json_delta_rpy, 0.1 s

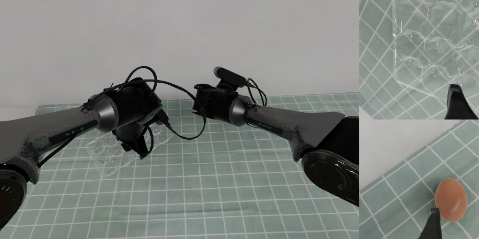R 490 -78 101, 62 -34 -71, -57 -81 -12, 65. L 358 206 114, 26 38 -89, -69 -57 -44, 24. Camera 7 46 581, 67 3 -74, 0 -100 -4

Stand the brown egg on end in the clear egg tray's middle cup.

{"right": {"position": {"x": -0.4, "y": 2.4, "z": -3.2}, "rotation": {"roll": 0.0, "pitch": -0.3, "yaw": -0.3}, "grip": 0.64}, "left": {"position": {"x": 0.0, "y": 0.6, "z": -1.1}, "rotation": {"roll": 0.1, "pitch": 0.2, "yaw": -0.1}}}
